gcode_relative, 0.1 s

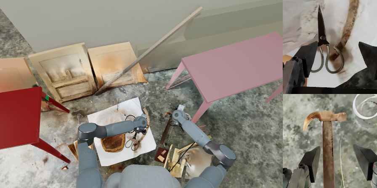R 543 -258 158, 27 -10 -96, -34 -94 0, 51. L 417 28 120, 2 0 -100, -33 -95 -1, 60. Camera 67 22 1544, 44 1 -90, 5 -100 2

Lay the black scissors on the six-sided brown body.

T1 G91 G1 X0.0 Y0.0 Z0.0 A0.0 B0.0 C0.0 S51.8
T2 G91 G1 X3.8 Y5.2 Z-1.1 A-0.2 B1.4 C0.8 S60.9
